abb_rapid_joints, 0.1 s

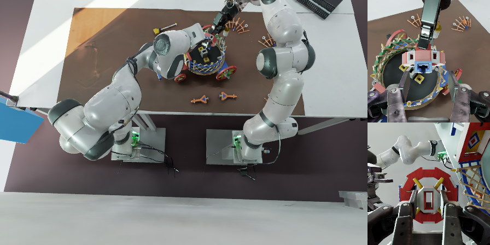R joints 4 29 3 -78 54 62 -29, 487 -113 300, -70 63 -33, 20 -28 -94, 35. L joints -4 -28 -49 -132 -30 162 -5, 404 -65 363, 60 -48 -64, -50 -85 17, 56. Camera -219 11 1142, 25 1 -97, 3 -100 0
T_ROB_R: MoveAbsJ [4.3,28.7,2.7,-77.9,53.9,62.1,-29.2], vmax, fine, tool0;
T_ROB_R: g_MoveTo 34.7;
T_ROB_L: MoveAbsJ [-4.1,-28.4,-49.0,-132.4,-29.7,162.3,-4.7], vmax, fine, tool0;
T_ROB_L: g_MoveTo 55.9;

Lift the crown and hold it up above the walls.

T_ROB_R: g_MoveTo 0.0;
T_ROB_L: MoveAbsJ [-5.1,-33.7,-47.9,-135.4,-30.3,160.9,-5.4], vmax, fine, tool0;
